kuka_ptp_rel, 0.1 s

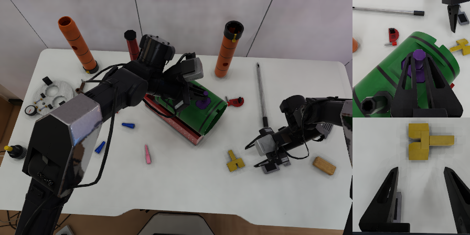R joints 3 139 -78 45 35 -114, 317 -218 48, -23 57 -79, 92 38 0, 55. L joints -29 143 -117 18 -44 34, 441 -49 193, 10 -85 -52, -99 -12 0, 13. Camera 146 11 729, 39 1 -92, 4 -100 0

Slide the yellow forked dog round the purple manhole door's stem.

R: PTP_REL {A1 -0.02, A2 -0.18, A3 0.21, A4 -0.29, A5 0.01, A6 0.12}
R: GRIP(54.3)
L: GRIP(0.0)
